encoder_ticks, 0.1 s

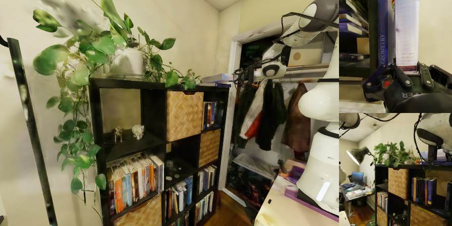R joints -42 0 -9 -114 98 116 -26, 572 -390 79, 97 21 -9, 9 1 100, 52. Camera 66 683 -46, 77 -61 -19, -61 -79 2
1568,2051,1945,745,3166,3370,1749,52

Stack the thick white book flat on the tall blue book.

1558,2070,1936,724,3185,3290,1694,12
